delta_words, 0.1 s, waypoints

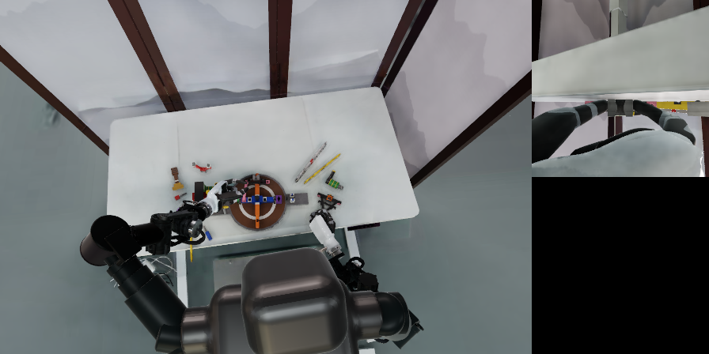R 204 1239 329, 36 50 79, -91 0 41, 22, tips -30 131 183, -35 170 191, -34 130 137, -57 133 135, -75 133 133. L -81 1025 363, 94 -6 33, -25 52 82, 26, tips 47 129 182, 54 170 190, 48 129 136, 70 130 131, 89 132 128. Camera 1244, -1 93 36, 100 2 0

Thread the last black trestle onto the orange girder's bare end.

R up 2 tipaway 1 tipright 1 close 22t500500500 L down 1 tipaway 0 open 1t500502499i500500500r500500500
